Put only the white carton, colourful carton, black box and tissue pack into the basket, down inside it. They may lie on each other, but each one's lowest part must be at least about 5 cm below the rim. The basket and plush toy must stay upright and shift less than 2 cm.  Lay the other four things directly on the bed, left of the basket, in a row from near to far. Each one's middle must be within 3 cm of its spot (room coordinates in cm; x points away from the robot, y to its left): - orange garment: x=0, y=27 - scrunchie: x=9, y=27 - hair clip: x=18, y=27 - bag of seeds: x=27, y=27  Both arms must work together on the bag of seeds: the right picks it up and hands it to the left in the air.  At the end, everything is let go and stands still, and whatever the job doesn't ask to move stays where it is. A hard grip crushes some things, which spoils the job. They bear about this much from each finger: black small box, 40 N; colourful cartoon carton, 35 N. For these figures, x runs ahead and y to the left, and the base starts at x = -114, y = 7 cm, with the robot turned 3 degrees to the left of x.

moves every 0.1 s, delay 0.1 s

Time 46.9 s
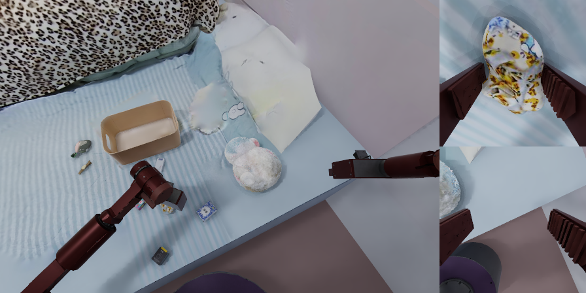C560 R598649313500594535600500502076e635631225 L454697300500600500594500466050e404637227 E500560

L500500500500500500488
L500500500500500500488
L501500500500500500494
L500500500500500500494
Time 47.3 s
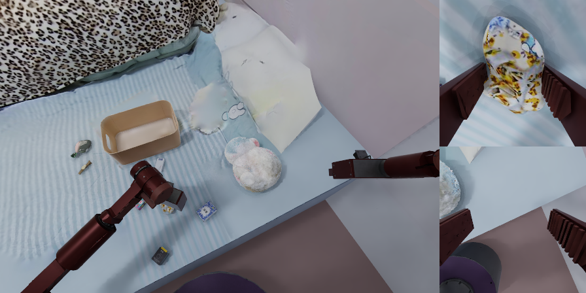C560 R598649313500594535600500502076e635631225 L454697300500600500594500466049e404637227 E500560

L500500500500500500494
L500500500500500500504
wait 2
L499489500
L499478500
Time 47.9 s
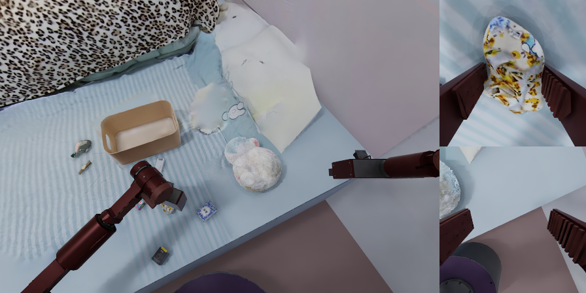C560 R598649313500594535600500502076e635631225 L454695300500600500594500465049e403637227 E500560

L482477504
L465477508
L452485511500498501500
L444493512
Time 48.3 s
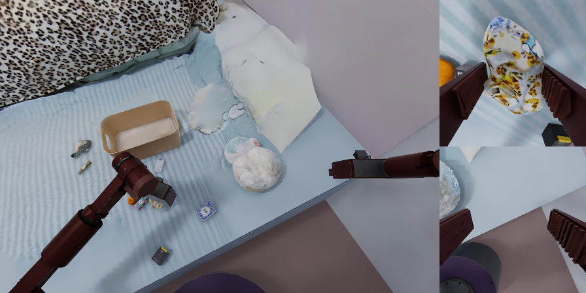C560 R598649313500594535600500502076e635631225 L442686303500600500594500466049e397636228 E500560

L441496513501498500500
L441498513
L440499512500498501500
L441499512
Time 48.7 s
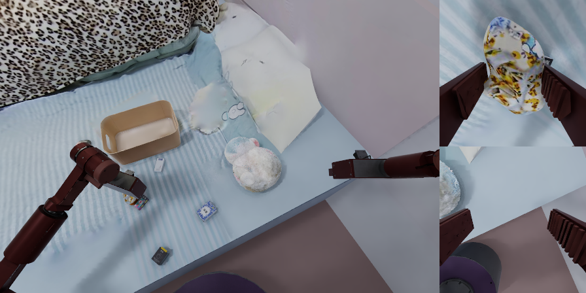C560 R598649313500594535600500502076e635631225 L416685308500600500595500468049e384633227 E500560

L442499513500498500500
L441499513
L440502512500498501500
L442504512e481492500
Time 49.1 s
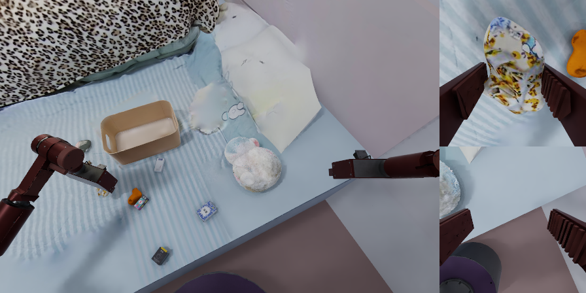C560 R598649313500594535600500502076e635631225 L391686313499600500595501470049e373630227 E500560

L455511510e488495499
L468517508501498500500
L483517504
L495517500
